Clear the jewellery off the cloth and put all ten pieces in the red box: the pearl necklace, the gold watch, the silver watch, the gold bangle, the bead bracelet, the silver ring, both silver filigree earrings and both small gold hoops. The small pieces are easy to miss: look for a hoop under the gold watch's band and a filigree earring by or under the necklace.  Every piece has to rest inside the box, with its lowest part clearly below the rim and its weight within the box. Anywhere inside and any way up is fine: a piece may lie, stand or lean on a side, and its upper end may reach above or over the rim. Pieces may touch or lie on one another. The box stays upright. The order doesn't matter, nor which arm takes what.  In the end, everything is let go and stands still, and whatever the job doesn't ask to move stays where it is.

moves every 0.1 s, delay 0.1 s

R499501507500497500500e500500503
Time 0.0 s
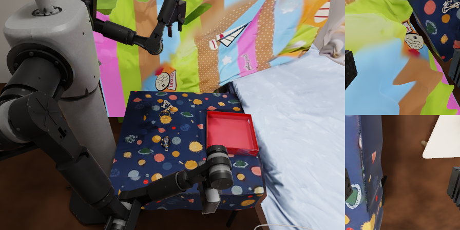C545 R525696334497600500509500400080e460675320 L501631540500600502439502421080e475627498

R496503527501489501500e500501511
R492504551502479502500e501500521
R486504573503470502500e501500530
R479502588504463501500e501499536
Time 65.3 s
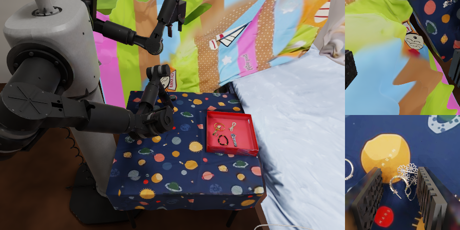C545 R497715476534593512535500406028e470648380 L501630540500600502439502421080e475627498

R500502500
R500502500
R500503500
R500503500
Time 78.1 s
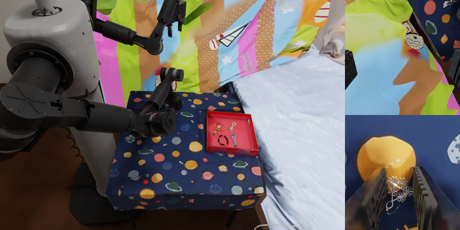C545 R500718476517597515570499428021e472645380 L501630540500600502439502421080e475627498

R500501500500500500480
R499491500
R499482500
R507470494498493501490
R514462486495486502490
R527463476494485502490
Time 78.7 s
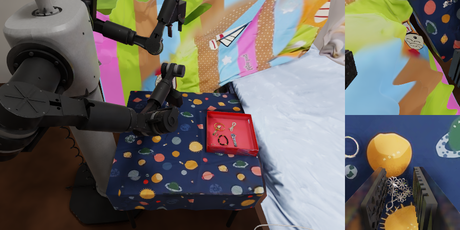C545 R500709474513598513575499434021e475642379 L501630540500600502439502421080e475627498

R535467470494484503490
R538468466494485503490
R537468466494486503490
R535470469494485503490
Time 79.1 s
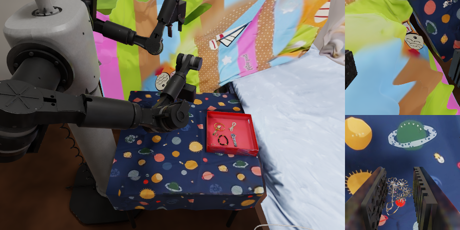C545 R512695461505600506590498456021e485632375 L501630540500600502439502421080e475627498

R532472471494485503490
R519484484496492501490
R507495497
hold
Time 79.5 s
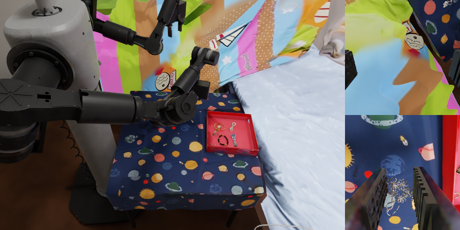C545 R523686451501600499596499471021e491622372 L501630540500600502439502421080e475627498

hold
hold
R510504492e502502494
R536516472e507504482
R561529447e512506469
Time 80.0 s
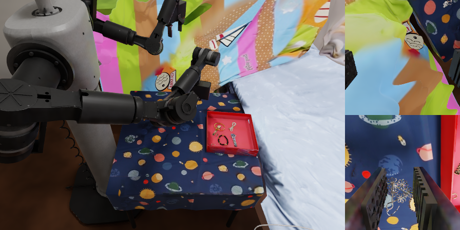C545 R526688449501600500596499472021e491623370 L501630540500600502439502421080e475627498

R570535429e513507462
R562532428e511506464
R539521448e507504475
R515509477e503501489
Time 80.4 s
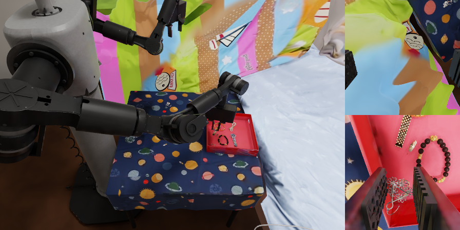C545 R552700423501600499596499472021e496625358 L501630540500600502439502421080e475627498

R503502495
hold
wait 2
R500506500
R500512500
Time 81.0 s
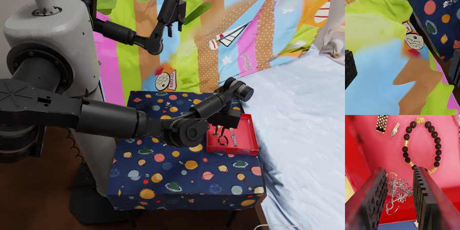C545 R554702419501600499596499471021e496625356 L501630540500600502439502421080e475627498

R499514500
R499514500
R499514500
R499514500
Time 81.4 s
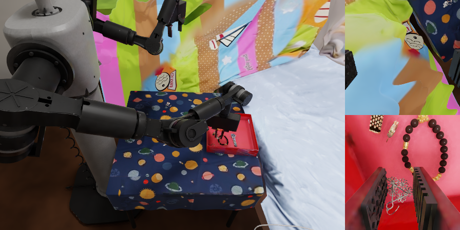C545 R554708419501600499596499471021e495627357 L501630540500600502439502421080e475627498

R499509500500500501514
R499502500500500501512
R500500500500500500506
hold
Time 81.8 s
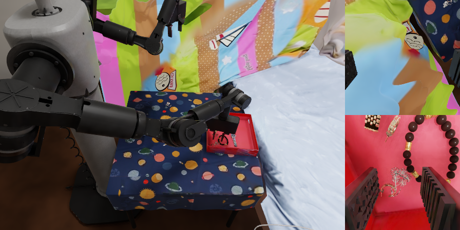C545 R554711419500600499596500471034e495627358 L501630540500600502439502421080e475627498

hold
hold
R500491500
R500482500
R494471508505494500500
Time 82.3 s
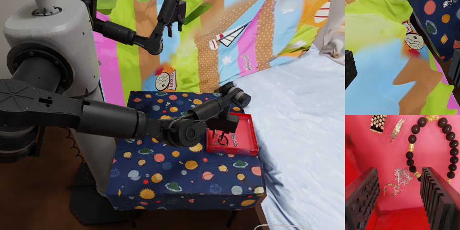C545 R553709420500600499596500471034e495627357 L501630540500600502439502421080e475627498

R488462516510487499500
R483468520511486499500
R478475525511486499500
R487487515506492499500
